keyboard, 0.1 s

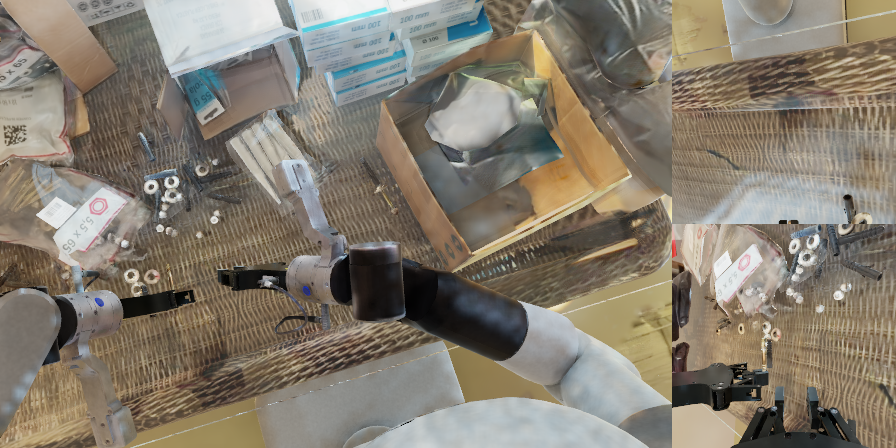R -142 829 123, -74 66 14, 67 69 25, 21. L -235 868 89, 36 91 20, -91 39 -16, 3. Camera 932, 0 97 23, 100 0 0

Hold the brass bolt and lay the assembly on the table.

R> x1 L> d18 r4 w4 i4 e4 l5 x3
